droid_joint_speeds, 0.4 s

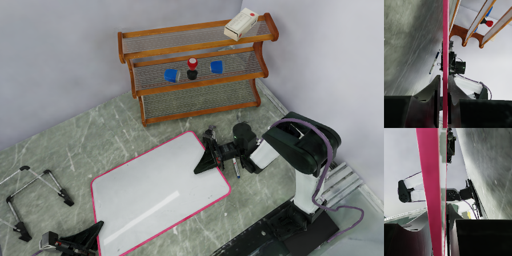R joints 9 120 29 74 -67 93, 284 -88 79, 24 96 -11, -33 -3 -94, 9. L joints 25 105 20 42 68 -66, 294 258 63, 68 -70 -23, 35 3 94, 5. Camera 153 10 767, 36 -21 -91, -51 -86 0

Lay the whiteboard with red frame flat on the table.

[-0.01, -0.03, -0.01, -0.04, 0.02, -0.02, 0.59, 0.00, 0.02, -0.02, 0.06, 0.01, -0.04, 1.00]
